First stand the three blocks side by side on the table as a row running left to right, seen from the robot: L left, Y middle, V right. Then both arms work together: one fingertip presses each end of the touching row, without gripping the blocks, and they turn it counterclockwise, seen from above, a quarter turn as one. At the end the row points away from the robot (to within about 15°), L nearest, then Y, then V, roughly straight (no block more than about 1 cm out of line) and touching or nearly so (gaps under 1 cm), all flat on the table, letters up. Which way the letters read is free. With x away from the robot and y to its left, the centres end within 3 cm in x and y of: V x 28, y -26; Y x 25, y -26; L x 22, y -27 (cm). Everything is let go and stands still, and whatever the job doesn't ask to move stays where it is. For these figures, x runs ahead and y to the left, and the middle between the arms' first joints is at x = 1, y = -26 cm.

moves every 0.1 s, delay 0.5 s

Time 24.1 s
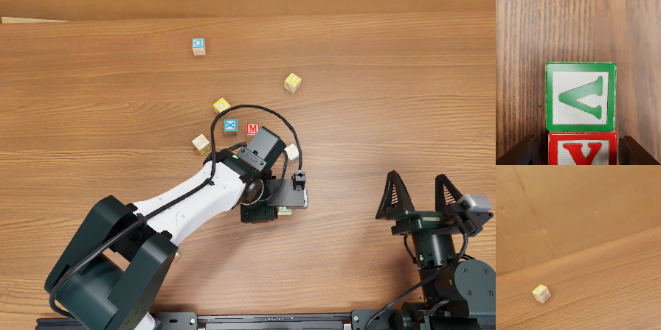C571 R573649297495501600594534504098 L514696293534594499502498400065

L506460514507500497500
L508443518509498496500
L509433521510495495500
L507447528507487497500
L505467535502480499500
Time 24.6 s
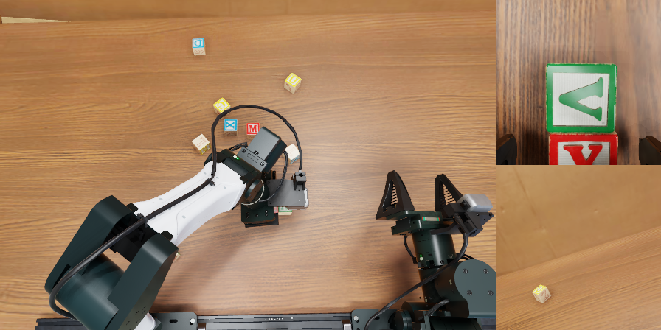C571 R573649297495501600594534504098 L514696293533594499502498400065

L504481537500476501500
L503489539499475501500
L502494540499473502500
L503495541499473501500
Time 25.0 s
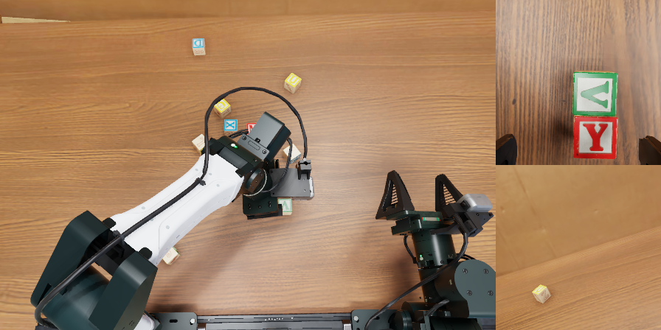C571 R573649297495501600594534504098 L516681297535593504506502400065

L500496530500480501500
L499501526500482501500
L500504525501483502500
L502505526501483501500
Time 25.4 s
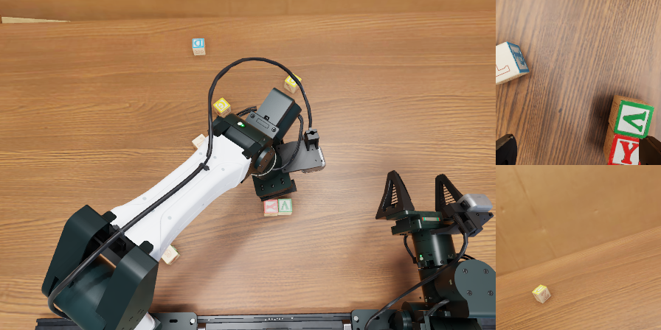C571 R573649297495501600594534504098 L520677307534594510527501404065

L501504523502486501500
L501503518502490501500
L501502514503493501500
L501503512503495500500
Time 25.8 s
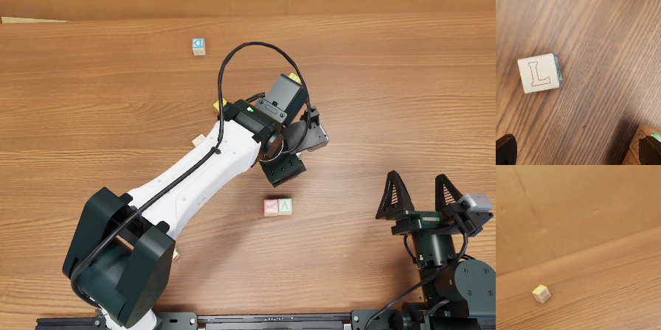C571 R573649297495501600594534504098 L522678314531594514544499410065

L500503510502496501500
L499506508501497501500
L499507507501497502500
L500505507502497501500
